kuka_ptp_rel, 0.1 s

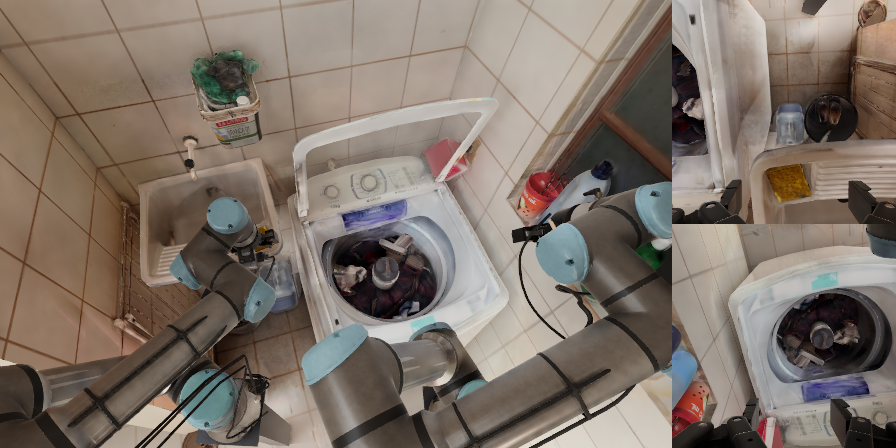R joints 27 -129 108 -77 -65 -69, 323 -395 1084, 43 7 -90, -15 99 1, 62. L joints 57 -116 133 -119 -77 -48, 391 271 872, 30 6 -95, -27 96 -2, 87. Camera -105 14 1737, 56 2 -83, 4 -100 0

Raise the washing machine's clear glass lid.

R: GRIP(62.5)
L: PTP_REL {A1 2.67, A2 3.42, A3 -1.41, A4 -3.45, A5 -4.82, A6 -4.58}
L: GRIP(87.6)
